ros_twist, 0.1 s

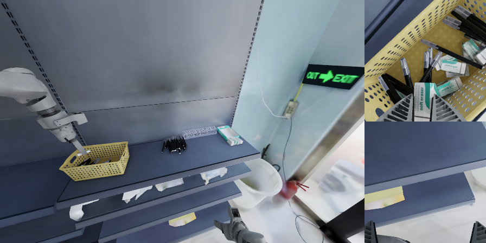R 331 -227 -267, 49 -1 -87, 1 -100 1, 119. L 491 566 155, 8 -5 -100, -55 -84 0, 22. Base. Camera 59 27 593, 86 0 -50, 0 -100 0

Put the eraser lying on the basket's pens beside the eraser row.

right_twist: {linear: {x: 0.000, y: 0.000, z: 0.000}, angular: {x: 0.00, y: 0.00, z: 0.00}}
right_gripper: {position: 0.119}
left_twist: {linear: {x: 0.035, y: -0.013, z: 0.017}, angular: {x: 0.02, y: -0.01, z: -0.02}}
left_gripper: {position: 0.018}
cmd_vel: {linear: {x: 0.000, y: 0.000}, angular: {z: 0.00}}
